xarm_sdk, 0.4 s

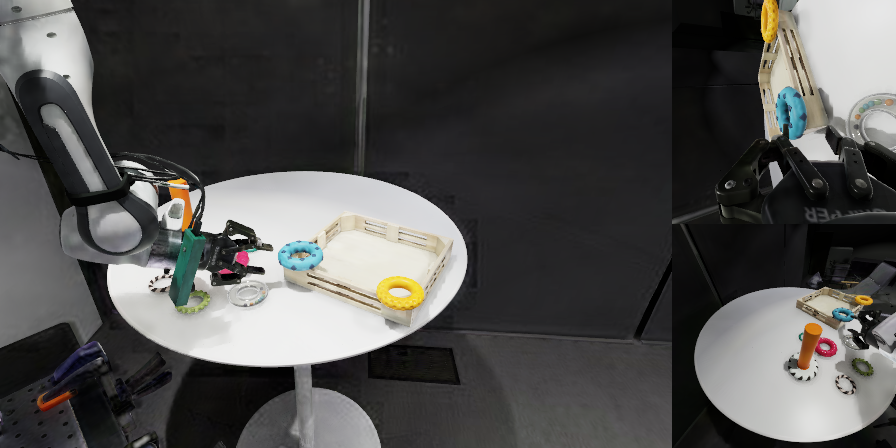R 532 94 77, 86 -34 -38, -35 15 -92, 53. Camera 189 -478 520, 61 63 -48, 72 -69 0
arm.set_servo_cartesian([532.2, 93.5, 77.5, -112.5, 0.2, -111.8])
arm.set_gripper_position(511)

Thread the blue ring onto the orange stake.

arm.set_servo_cartesian([533.5, 92.1, 79.5, -111.8, -0.3, -112.2])
arm.set_gripper_position(512)
